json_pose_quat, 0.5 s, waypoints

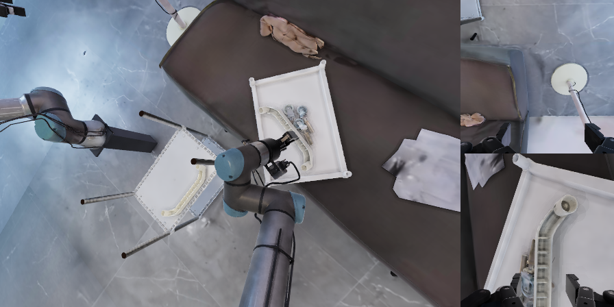R 569 -208 136, 51 -17 -84, -82 19 -54, 56. L 372 637 522, 47 0 -88, -2 100 -1, 88. Camera 515 -282 875, -15 28 -95, 62 -72 -31
{"right": {"position": [0.569, -0.208, 0.136], "rotation": [0.156, -0.590, 0.756, -0.236], "gripper": 0.056}, "left": {"position": [0.372, 0.637, 0.522], "rotation": [0.243, -0.011, 0.970, -0.002], "gripper": 0.088}}

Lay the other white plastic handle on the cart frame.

{"right": {"position": [0.602, -0.220, 0.078], "rotation": [0.153, -0.587, 0.759, -0.237]}}
